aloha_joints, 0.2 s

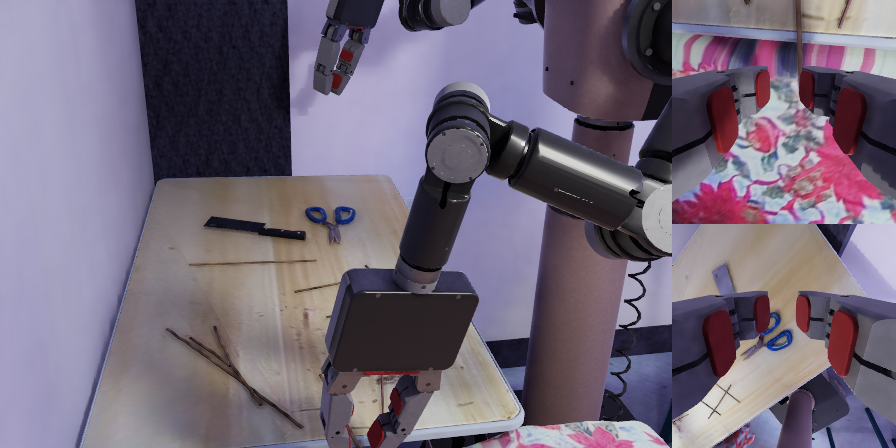R joints -23 118 -86 104 -43 -147 -157, 430 -420 260, 32 -2 -95, -67 -72 -21, 33. L joints -129 -68 110 -80 -38 98 66, 506 461 34, 19 -18 -97, -98 -9 -18, 37. Camera 632 1169 659, -13 -90 -41, -99 14 0
[-2.249, -1.196, 1.912, -1.400, -0.662, 1.715, 1.160, 0.35, -0.398, 2.051, -1.504, 1.810, -0.757, -2.566, -2.739, 0.31]

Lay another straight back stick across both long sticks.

[-2.294, -1.232, 1.904, -1.331, -0.655, 1.760, 1.118, 0.33, -0.398, 2.051, -1.504, 1.810, -0.757, -2.566, -2.739, 0.34]
